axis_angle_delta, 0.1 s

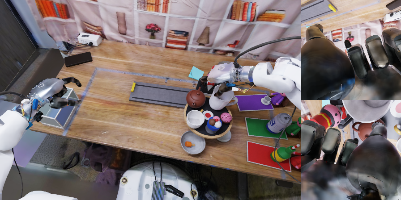R 533 -149 248, -6 14 -99, -70 -71 -6, 46, tips 40 -139 241, 42 -196 240, 36 -145 142, 59 -145 137, 72 -151 118. L 403 383 271, 38 -40 -83, 91 31 27, 58, tips -50 140 227, -49 210 224, -21 160 127, 2 159 126, 18 171 111. Camera 30 28 884, 54 9 -84, 16 -99 0

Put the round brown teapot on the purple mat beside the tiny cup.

right position: 0.9 3.8 -2.5; rotation: -0.80 -0.07 0.59 6.4; gripper: 4.8; thumb: 0.0 0.0 0.0; index: 0.0 0.0 0.0
left position: 0.0 0.0 0.0; gripper: 6.0; thumb: 0.0 0.0 0.0
